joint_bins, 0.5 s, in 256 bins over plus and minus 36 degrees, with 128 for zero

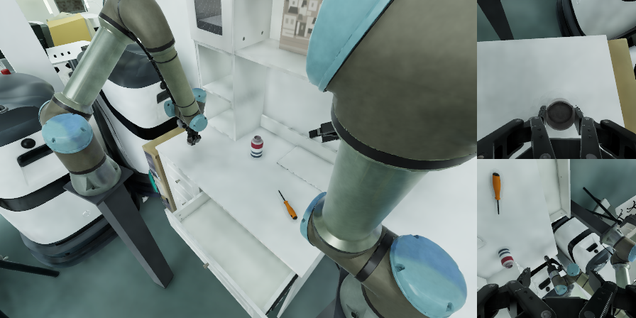R joints 70 -107 138 -97 -40 -77, 332 -203 434, 0 81 -59, -73 40 55, 88. L joints 66 -41 118 -159 -76 5, 513 437 57, -2 28 -96, 49 84 23, 44. Camera -261 -226 870, 65 31 -70, 43 -90 0

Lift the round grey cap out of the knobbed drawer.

128 128 128 128 128 128 255 74 114 152 167 209 128 12
